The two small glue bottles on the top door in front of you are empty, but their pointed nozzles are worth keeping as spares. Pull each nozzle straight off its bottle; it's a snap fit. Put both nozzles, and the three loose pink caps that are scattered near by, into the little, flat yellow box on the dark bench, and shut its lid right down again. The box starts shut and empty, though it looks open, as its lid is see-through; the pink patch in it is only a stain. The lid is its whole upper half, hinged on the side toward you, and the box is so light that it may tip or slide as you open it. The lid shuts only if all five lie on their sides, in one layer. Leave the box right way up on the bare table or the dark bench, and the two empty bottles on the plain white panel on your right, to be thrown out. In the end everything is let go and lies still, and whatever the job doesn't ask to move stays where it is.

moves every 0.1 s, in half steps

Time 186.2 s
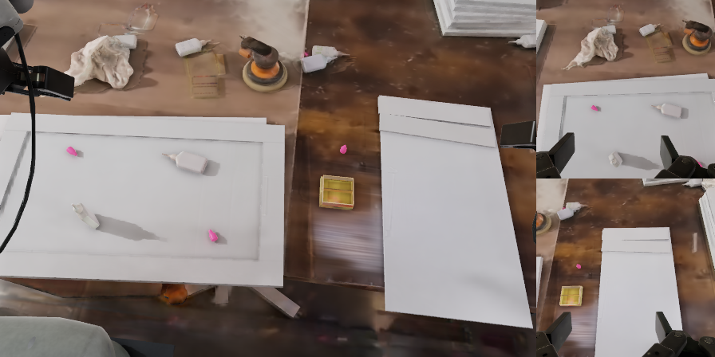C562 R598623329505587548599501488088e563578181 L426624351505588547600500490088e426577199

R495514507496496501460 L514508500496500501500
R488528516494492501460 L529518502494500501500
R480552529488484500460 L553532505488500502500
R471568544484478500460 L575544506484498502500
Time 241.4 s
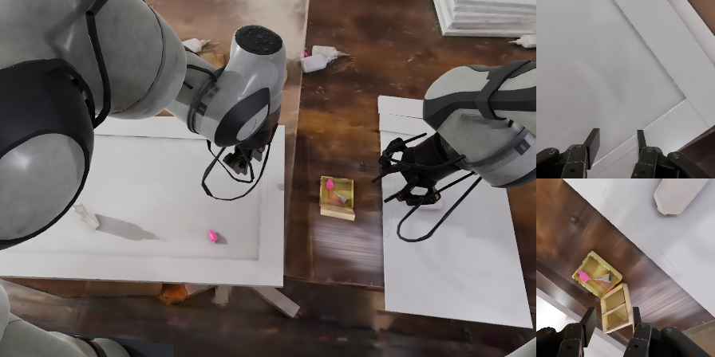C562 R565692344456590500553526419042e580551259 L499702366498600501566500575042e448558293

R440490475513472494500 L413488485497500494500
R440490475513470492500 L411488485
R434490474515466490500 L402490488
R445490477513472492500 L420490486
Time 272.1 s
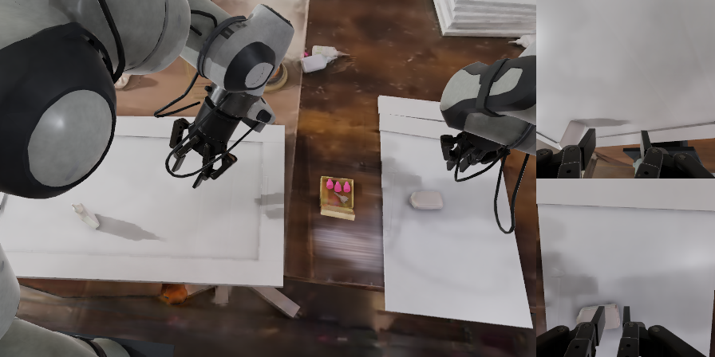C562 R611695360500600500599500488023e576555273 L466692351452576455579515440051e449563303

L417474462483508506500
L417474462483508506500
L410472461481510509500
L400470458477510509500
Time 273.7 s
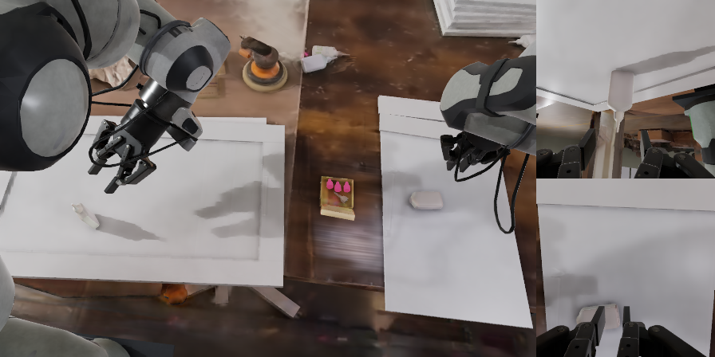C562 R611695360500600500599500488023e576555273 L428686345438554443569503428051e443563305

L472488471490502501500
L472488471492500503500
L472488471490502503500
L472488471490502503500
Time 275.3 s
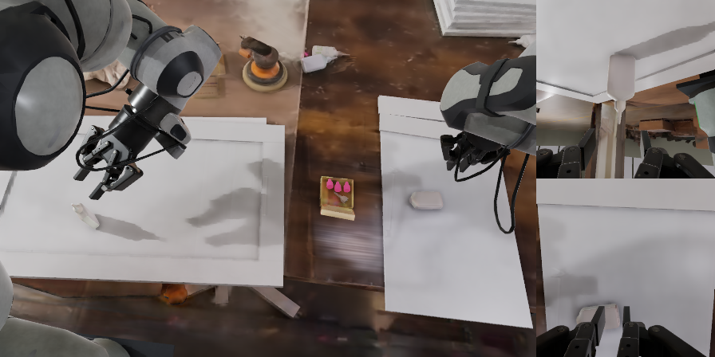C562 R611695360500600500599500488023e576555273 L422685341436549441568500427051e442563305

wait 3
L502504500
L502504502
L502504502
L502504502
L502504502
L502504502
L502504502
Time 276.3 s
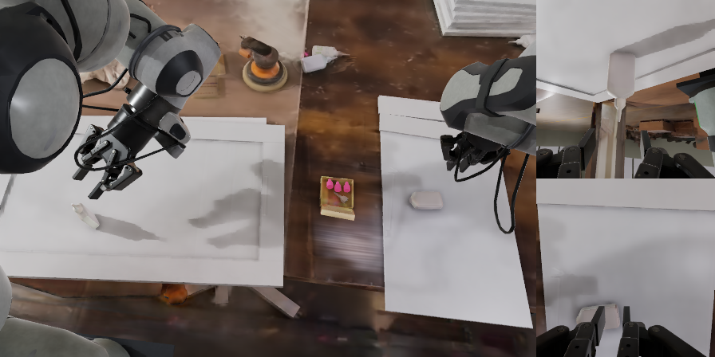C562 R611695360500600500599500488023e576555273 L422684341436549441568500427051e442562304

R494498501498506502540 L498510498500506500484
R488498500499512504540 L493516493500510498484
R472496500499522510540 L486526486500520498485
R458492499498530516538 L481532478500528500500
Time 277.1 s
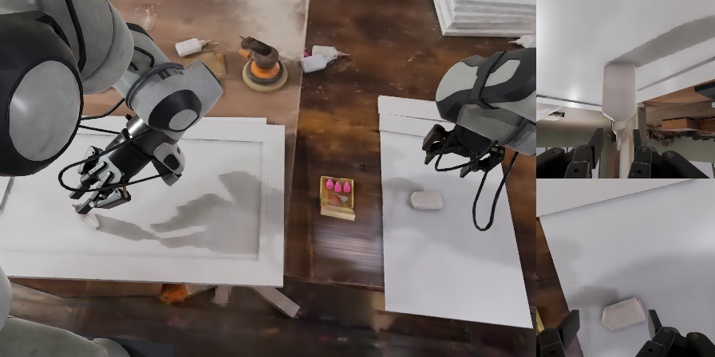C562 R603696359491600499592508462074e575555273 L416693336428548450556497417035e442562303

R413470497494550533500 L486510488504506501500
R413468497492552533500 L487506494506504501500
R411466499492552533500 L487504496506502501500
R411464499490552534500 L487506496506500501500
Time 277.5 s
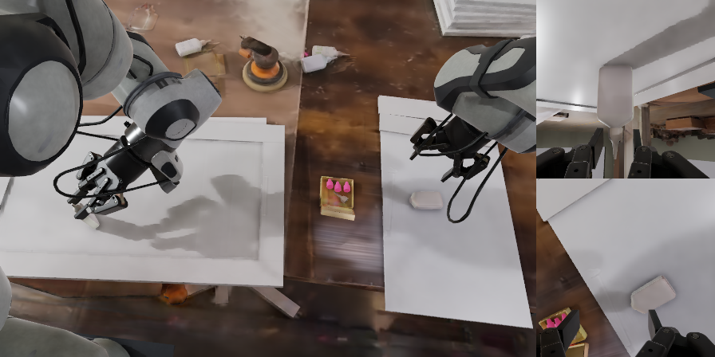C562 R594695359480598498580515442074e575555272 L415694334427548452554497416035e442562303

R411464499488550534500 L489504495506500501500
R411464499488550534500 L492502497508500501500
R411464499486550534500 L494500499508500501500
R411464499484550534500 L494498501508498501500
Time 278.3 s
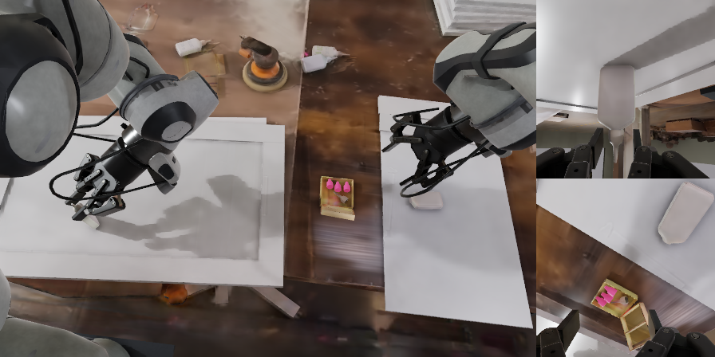C562 R573692357455589498535516408074e574554271 L414695334427549452554499416035e442561303

R414462503480544531500 L498498500504500501466
R418464503480542531500 L500500500502500500466
R424464502480538529500 L500484500500500500467
R430466501482534529500 L502468500500500500484
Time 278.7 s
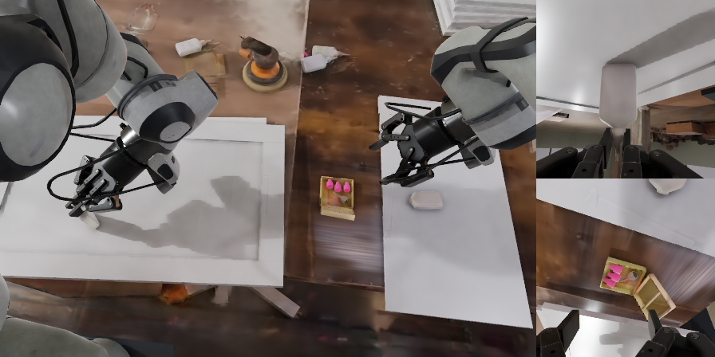C562 R565690357446584498517509402074e574554271 L414694334427550453554500416016e441561302

R442470501485528524500 L523448505501502490485
R450474502489522522500 L545432506500502482485
R460478503492516517500 L547440502497502480490
R464480503494512515500 L570456499496502472490
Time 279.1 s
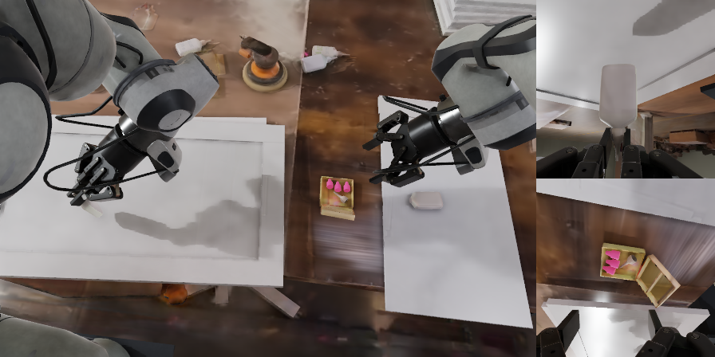C562 R559688357440580498505502400074e574554271 L417687337429556457552500415016e440557294

R466482502496512513500 L588476497495502464490
R468482504498510512500 L590492496495502464490
R472482504497508510500 L601500501497504460490
R474484503499506510500 L607504504498506456490
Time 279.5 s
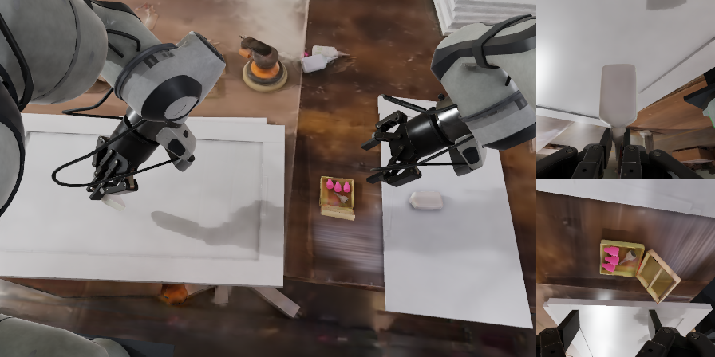C562 R558688357439579498503500400074e574554271 L426685339437566459551495414016e439554288

R476484503499506510500 L601504503499506458490
R476484503501504510500 L603502505501508458490
R476484503501504510500 L607500504500508456490
R480486503501504508500 L601500503499508460490
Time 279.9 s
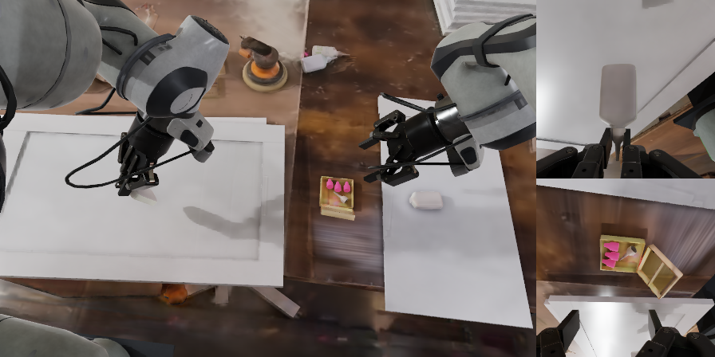C562 R556687357437578499501500400074e574554271 L440687342451579464546488412016e439552283

R488488500 L605498503501508458490
R494490499 L611500504502510455490
R498492498 L603500503501510460490
R500492498 L605498503503510459490
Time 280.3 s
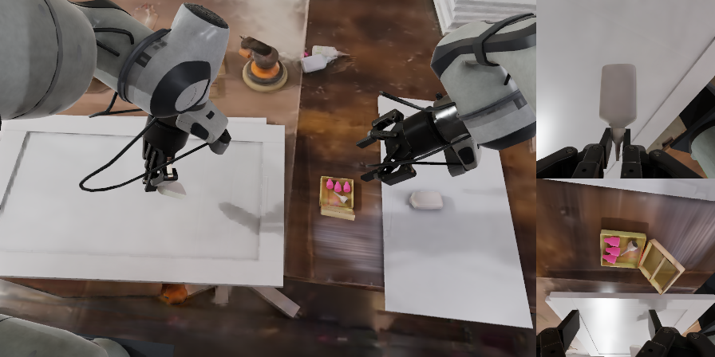C562 R555686358436577500500500400074e574554271 L453687344465588469539483410016e438551279

R500494498 L611498504505512457490
R500496498 L605498505503510461490
L607498504505512459490
L612498506505512457490
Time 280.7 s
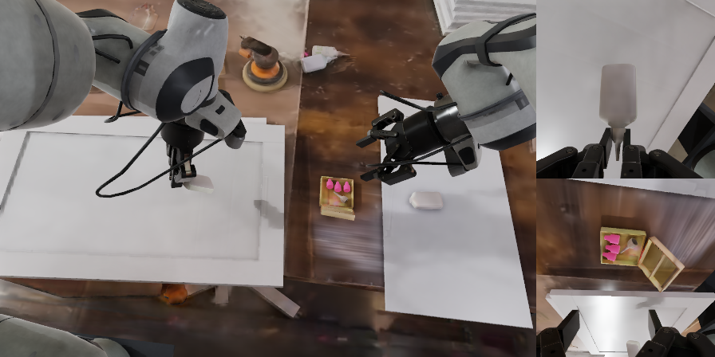C562 R555686357435576500500500400074e574554270 L464687347478594474533482407016e438551276

L605498505505512461490
L607496504507512461490
L612496506509514459490
L605496503507512461490
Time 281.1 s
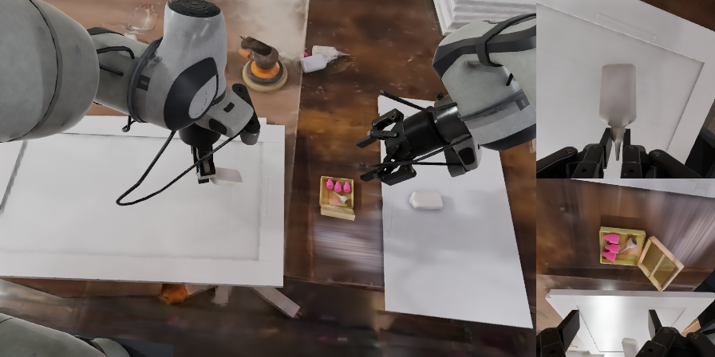C562 R555685357435576500500500400074e574554270 L479688350497598481524482404016e438550274

L605496505507514461490
L610496506509514461490
L603496505509512463490
L608498506509512463490
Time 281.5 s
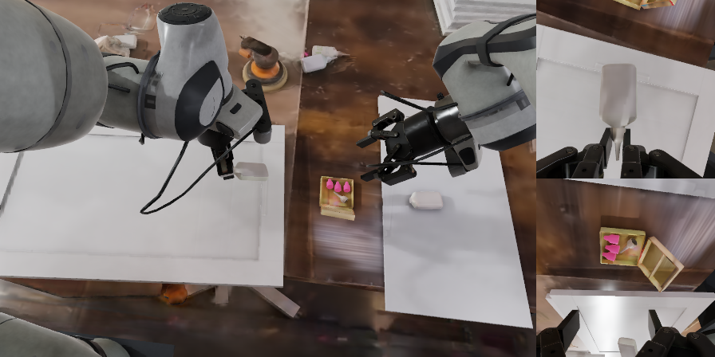C562 R555685357435576500500500400074e574554270 L491687352514598488516486402016e439550274

L612500508511514460490
L606500507510512464490
L610504508512512464490
L614508511512512464490
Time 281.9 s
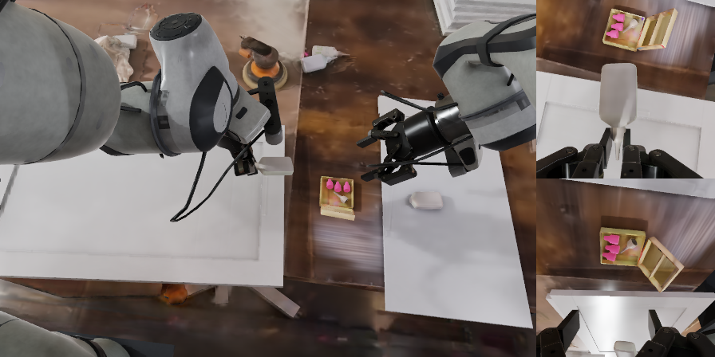C562 R555685357435576500500500400074e574554270 L503686354530595495509492401016e440550274

L615512513512512466490
L618516511508512471490
L625514512507510473490
L633512515507510475490
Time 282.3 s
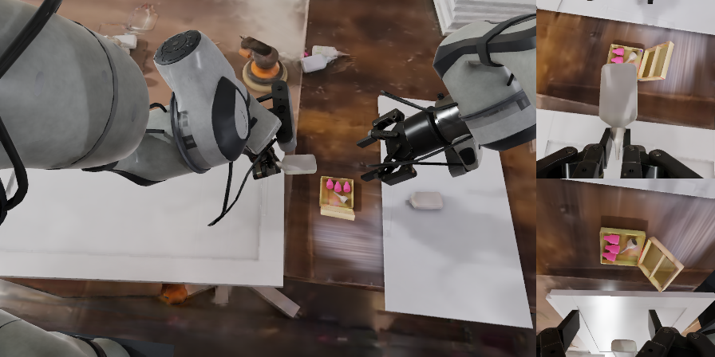C562 R555685357435576500500500400074e574554270 L515686355542591501504499400016e443551276

L633510515503508479490
L627510514500506484490
L614512511496504486490
L596510510496502488490
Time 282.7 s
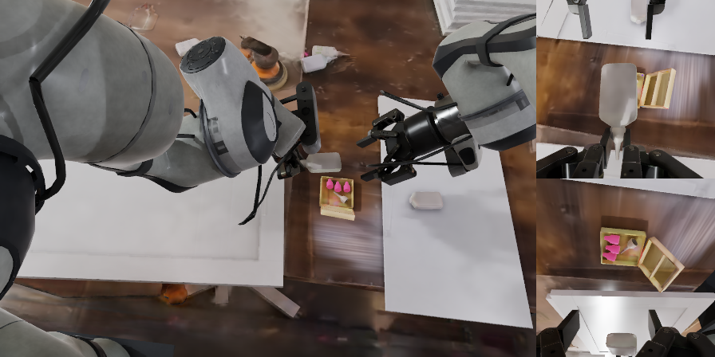C562 R555685357435576500500500400074e574554270 L527686356546589502501502400016e446553281

L586512509494502489490
L579510506495500491490
L575508504493500491490
L573508503493500493490
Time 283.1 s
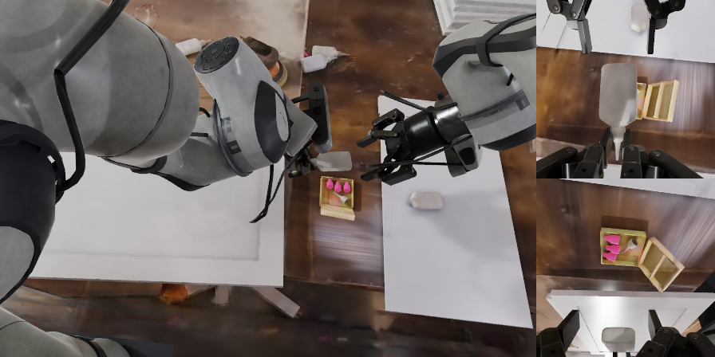C562 R555686357435576500500500400074e574554270 L532686357547588503500503400016e448554283

L571510501493498493490
L563510500493498493490
L563512500493498495490
L563510500493498495490
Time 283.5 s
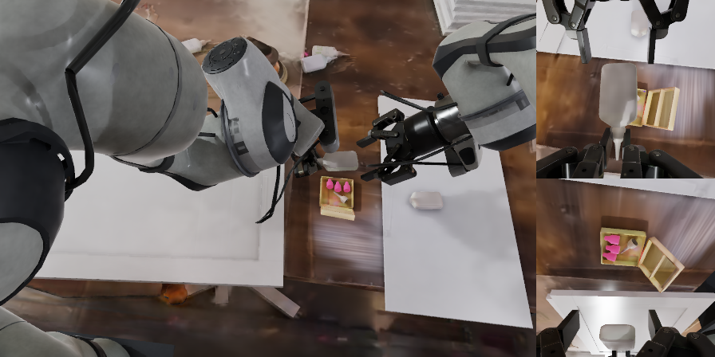C562 R555686357435576500500500400074e574554270 L535686357547588503500503400016e449554284

L561510500493498495490
L557512501493500495490
L550512500493500495490
L544512500493500495490
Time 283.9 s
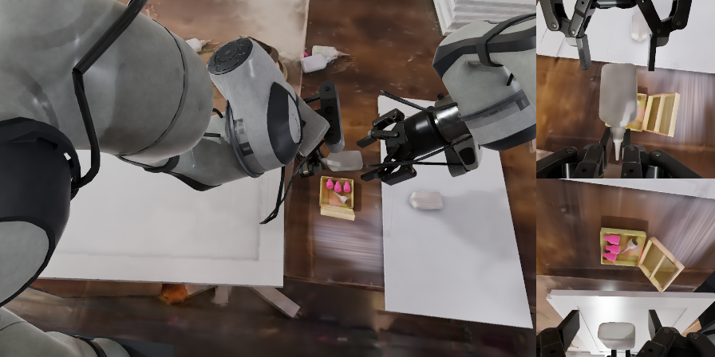C562 R555686357435576500500500400074e574554270 L536686357548588503501503400016e450555285

L544512500493500495490
L544512500493500495490
L544512500493500495490
L540510501493500495490
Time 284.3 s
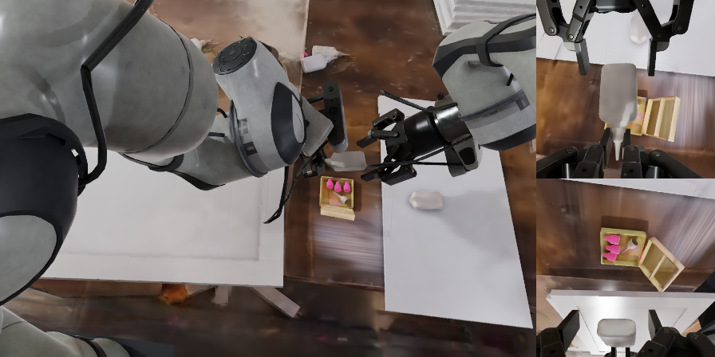C562 R555686357435576500500500400074e574554270 L539687357548588502500502400016e451556286

L530508500494498497490
L516504500
L506500499
L500494498
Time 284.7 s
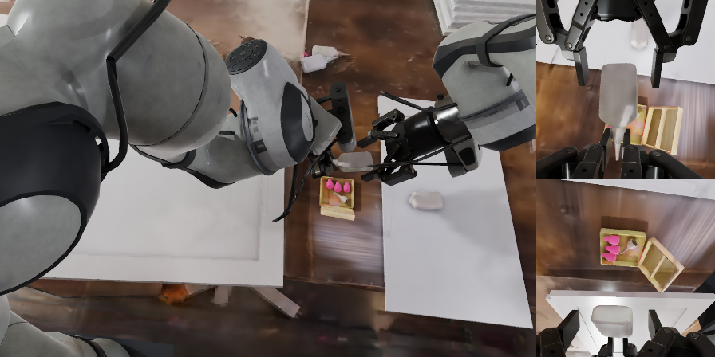C562 R555686357436576500500500400074e574554270 L542689357549587501501500400016e453557289

L496492497
L495492495
L493494495
L494494497
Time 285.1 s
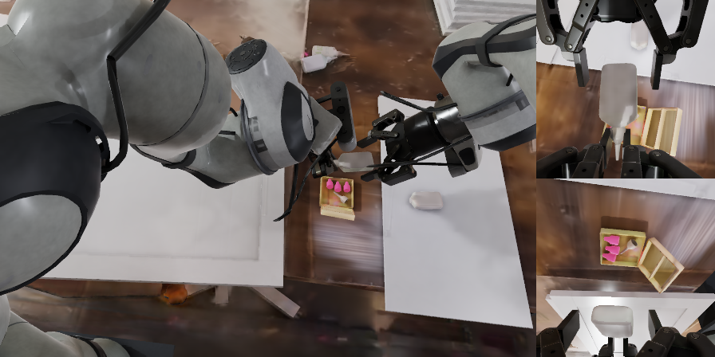C562 R555686357436576500500500400074e574554270 L543688357549587500501499400016e453557289

L494494497
L494494497
L494494497
L492496497
L492500497
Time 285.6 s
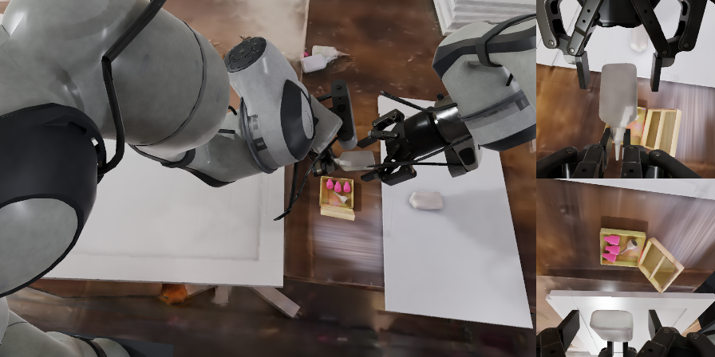C562 R555686357436576500500500400074e574554270 L543687357550587500501499400016e453557288

L492502497
L494504497
L496502497
hold
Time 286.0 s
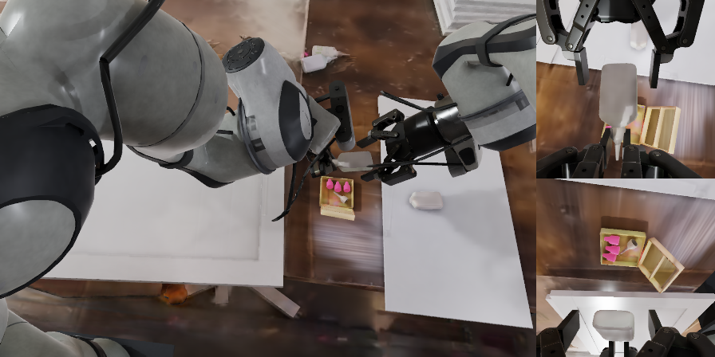C562 R555686357436576500500500400074e574554270 L542688357549587500501499400016e452557288

hold
hold
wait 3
R500500498500500500460
R500500498500500500460
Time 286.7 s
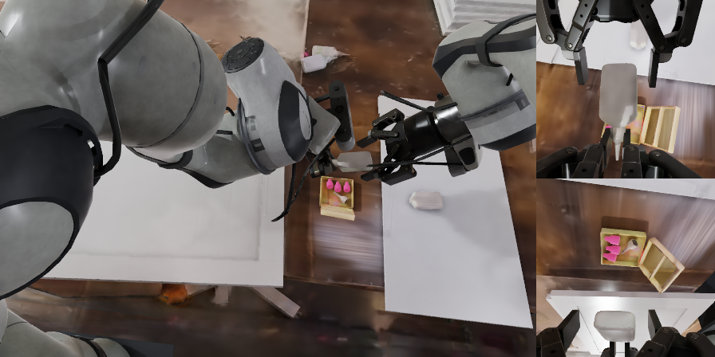C562 R555686357436576500500500400066e574554270 L542688357549587500501499400016e452557288

R500500498500500500460
R500500498500500500460
R500500500500500500460
R500500500500500500460
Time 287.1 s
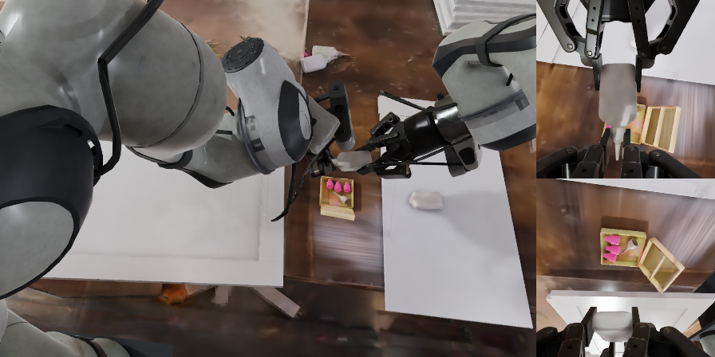C562 R555686357436576500500500400040e574554271 L542687357549587500502500400016e452556288

R500500500500498500460
R500500500500498500460
hold
R500500500
hold
R500500500
R514498498
R526498499
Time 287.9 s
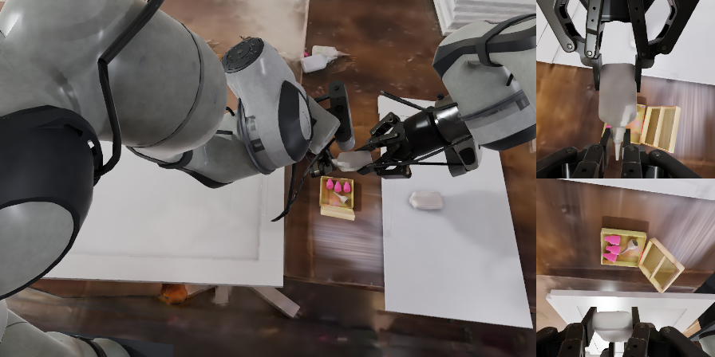C562 R555686357435576500501501400040e574554271 L542687357549587500501500400016e452556288

R542498501
R555496501
R567496503 L497502504
R579496506 L493504505
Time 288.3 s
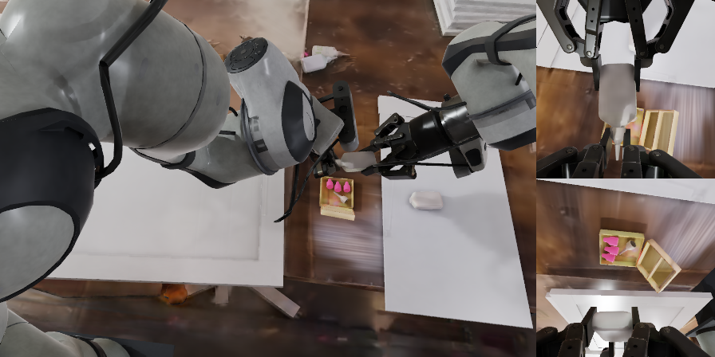C562 R558685357433575499501500400040e575554272 L544687356550587500500500400016e453556287

R596506510 L488508504
R609514514499502494490 L486510504
R603526517 L492508503500504502490
R593538518 L499506506502508502490
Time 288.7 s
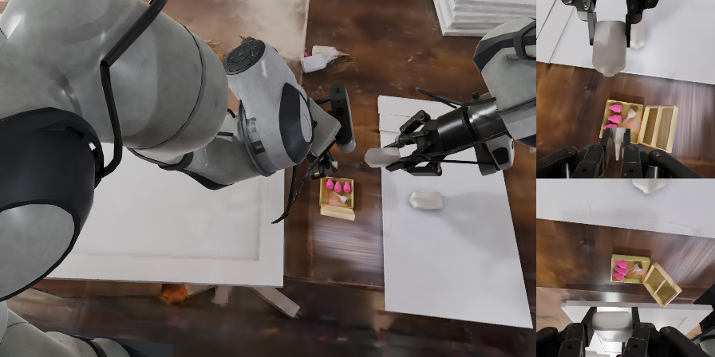C562 R572686360435576503498502400040e576556276 L542688356549587500501499400016e452557288

R581544520494496499490 L503506506502510502490
R580548524494496501490 L505510505502516504490
R578548528 L506516503503522506490
R581546534 L509520505503526508490
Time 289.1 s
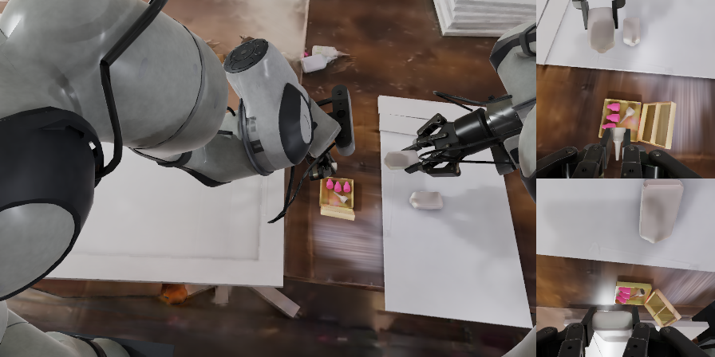C562 R584694363435576500501500400040e577562287 L541689355547588498495501400016e452557288

R560532531 L509518509503522506490
R561530533501500504490 L515522510503526506490
R561528535 L522526511503532506490
R561528536501502506490 L524528513503534506490
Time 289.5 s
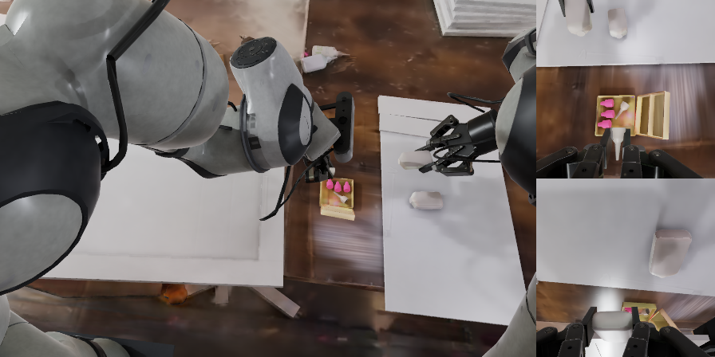C562 R594699366435576499501500400040e579569296 L541691354543590494483502401016e453557289

R567534538501502506490 L528536515503542506490
R569542537501502506490 L530540514503548508490
R554548531 L530544514503554508490
R540552525 L532546514501554508490
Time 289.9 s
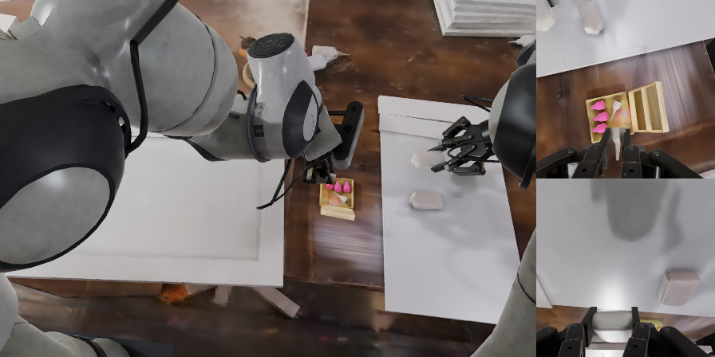C562 R604706370434575500501500400040e584577304 L542695353537592487462502408016e455560294

R519542520 L532550514501554506490
R506528515 L532552514499552504490
R500508514e511512507 L530554514498548502490
R500494512e510500499 L528554515498542502490
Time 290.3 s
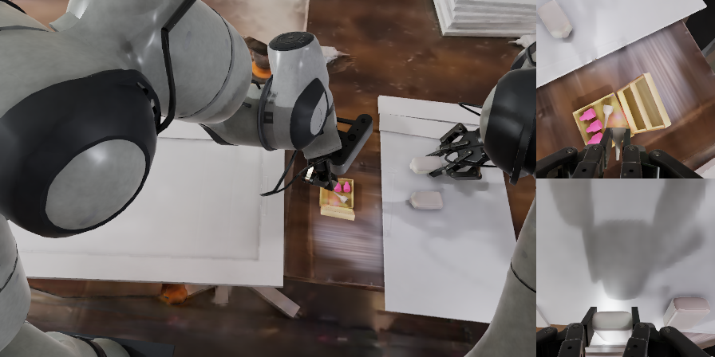C562 R605713371434575498502499400040e586583308 L543701352530593479443500418016e458564300

R501486510 L526542517500530500490
R507486507 L522538517500522500490
R507486505 L520532516500516500490
R504486503 L518530514500514500490
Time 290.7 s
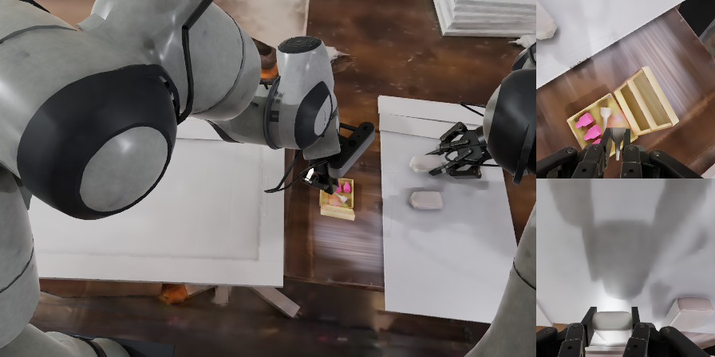C562 R605713372433574499501500400040e587583308 L544707352527593475434499425016e461568304

R502488504 L518528514500514500490
R500488502 L516526512500512500490
R500490500 L516526512500510500490
R498490498 L516526512500508498490
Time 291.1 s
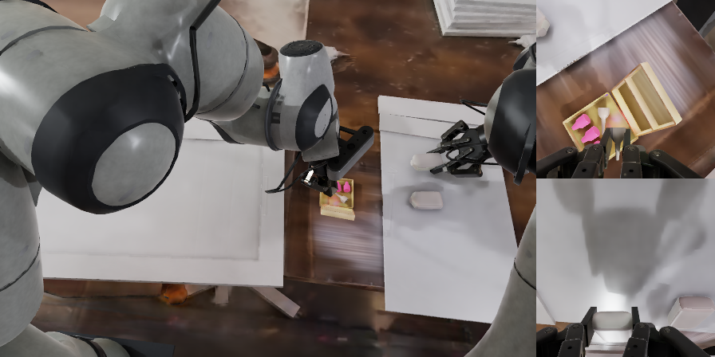C562 R606712372433574500501501400040e587583307 L545709352526593474432499427016e462570306

R498492498 L516524514500508498490
R498496496 L516518516500506498490
R497498494 L518514516
R497502492 L516510516
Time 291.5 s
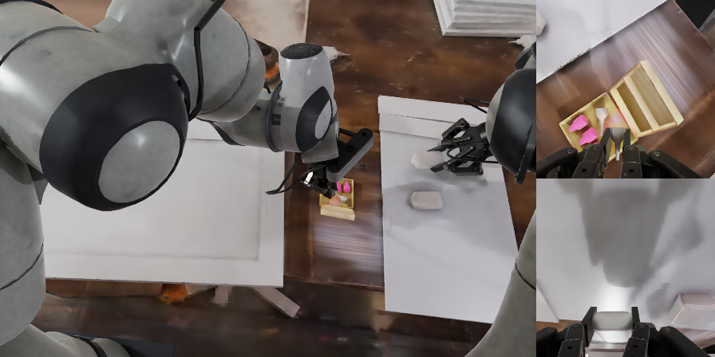C562 R606711373433574500500501400040e587582307 L545711352526593473431499428016e462571307

R497502492 L516510516
R497502492 L516508516
R499500496 L514510514
L509508509
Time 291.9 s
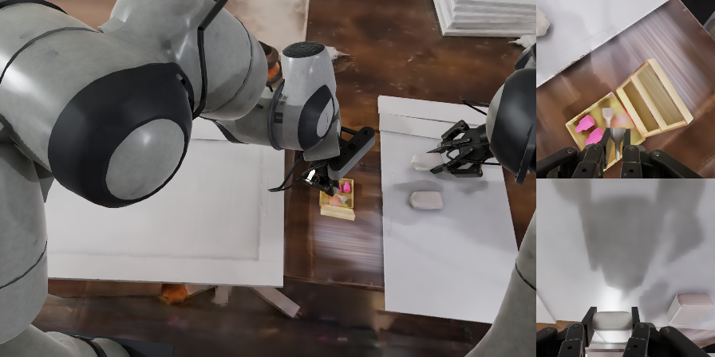C562 R606711372433574500500500400040e587582307 L546711354526593474430500428016e463572308

L504506503
hold
L500496498
L498494496
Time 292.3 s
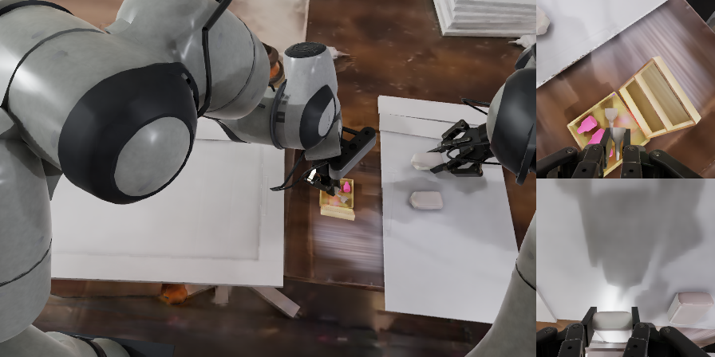C562 R605711372433574500500500400040e587582307 L547713354526593473429499429016e464574309

L498494496
L498494496
L498496496
L498496496
L498494496
L498496496
R500506498 L496496497
R500512498 L496496497
R500518498 L495502495
R500522500 L495508495
R502524502 L495512493
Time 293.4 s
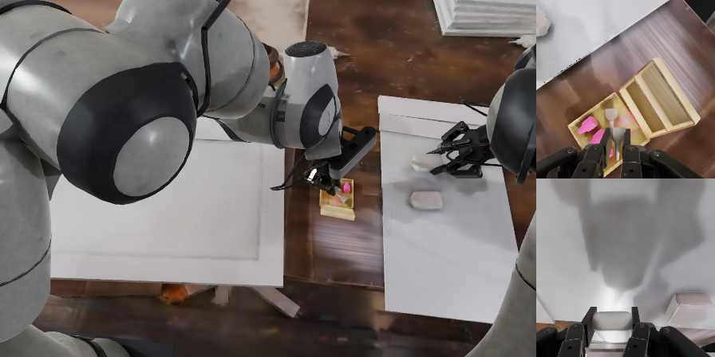C562 R605712371433574500500500400040e587582307 L547712354526593473429499429016e464574309

R502526504 L495516493
R503526506 L495514495
R503524506 L498512496
R503522508 L498512498
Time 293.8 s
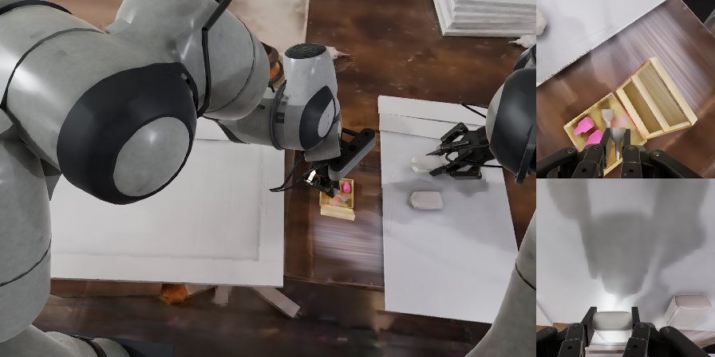C562 R605712371433574500500499400040e587582307 L547713353526593473429499429016e464574309

R503520508 L498510500
R503518508 L500510500
R503518508 L500508502
R503518508502498500522 L502508502502500500514
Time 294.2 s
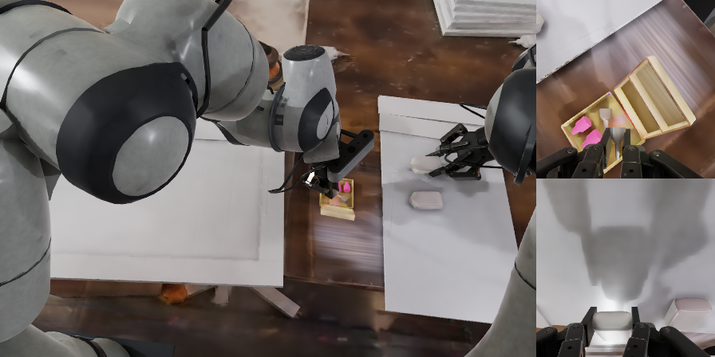C562 R605714371433574499500499400040e587583307 L546714353526593473430499429016e464574309

R503512508502498500522 L502506502502502500508
R503506510502500502522 L502504502502502500508
R504500512502500502517 L502504502
R502498512
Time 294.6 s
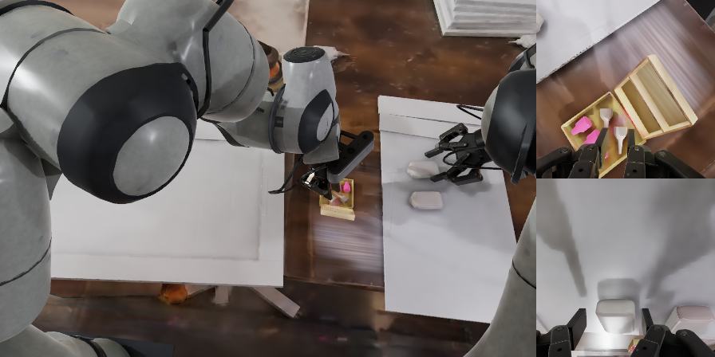C562 R606715371434575499501500400062e587584308 L546714353526593473429500429024e464574309

R501496508
R499496504
hold
R498498498
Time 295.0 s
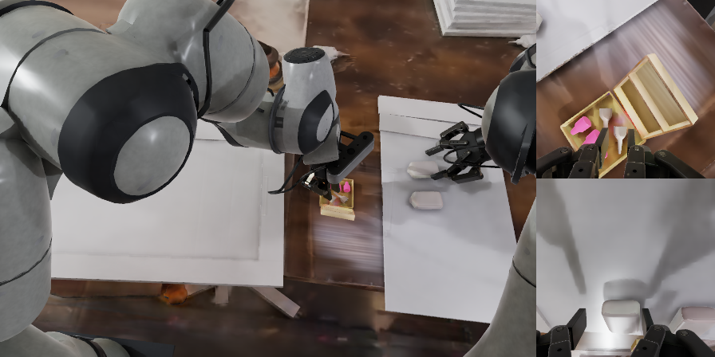C562 R606715372433575500501501400062e587584308 L546714353526593474429500430024e464574309

R496498497
R498498498
hold
R500484500 L502484502498498500500
